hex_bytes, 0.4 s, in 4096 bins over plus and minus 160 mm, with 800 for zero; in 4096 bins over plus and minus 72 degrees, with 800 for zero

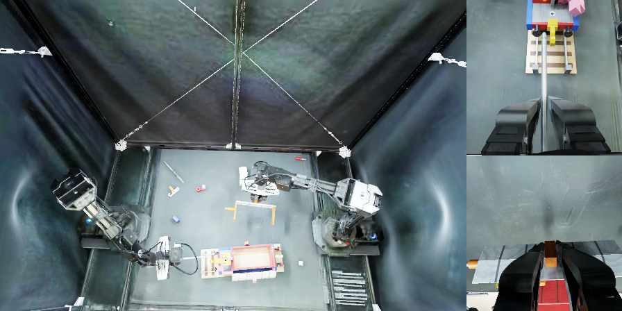R 124 1093 334, -10 98 -16, 99 8 -13, 12. L -185 1135 102, 57 82 3, 8 -2 -100, 7. Camera 1235, 2 89 45, 100 -2 0

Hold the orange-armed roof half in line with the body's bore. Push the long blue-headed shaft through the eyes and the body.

6DB7888CE7C07EB796FFF800800800800800800FFF
